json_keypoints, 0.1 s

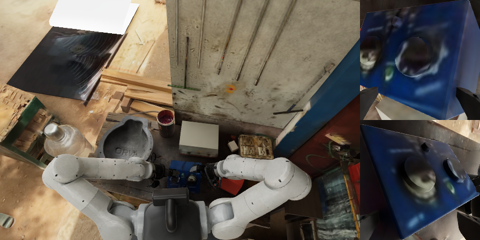R 262 -128 185, 16 62 -77, 10 76 64, 80. L 271 7 180, 15 -64 -75, 33 75 -57, 80. Camera -99 -34 1329, 52 -1 -86, -4 -100 -1
{"right": {"points": [242.7, -202.2, 276.7, 256.8, -165.7, 152.8, 267.1, -89.7, 216.4]}, "left": {"points": [252.9, 83.9, 270.3, 287.4, 44.2, 151.5, 254.4, -30.5, 208.6]}}

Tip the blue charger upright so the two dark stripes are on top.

{"right": {"points": [236.0, -196.7, 276.6, 246.9, -157.7, 153.2, 258.0, -83.0, 217.8]}, "left": {"points": [244.1, 82.4, 269.9, 276.5, 41.4, 150.9, 243.5, -32.4, 209.1]}}
